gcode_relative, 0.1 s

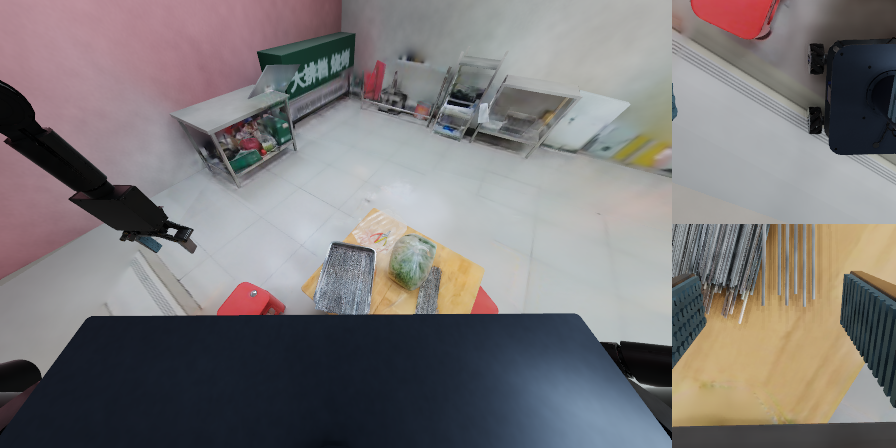R 216 -474 103, 24 -4 -97, -15 -99 0, 59. L 366 423 596, -1 0 -100, -3 -100 0, 84. Base. Camera 110 -1 1035, 61 0 -79, -1 -100 0

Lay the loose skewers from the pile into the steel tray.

T1 G91 G1 X0.1 Y-0.6 Z-0.2 A0.0 B0.0 C0.0 S58.3
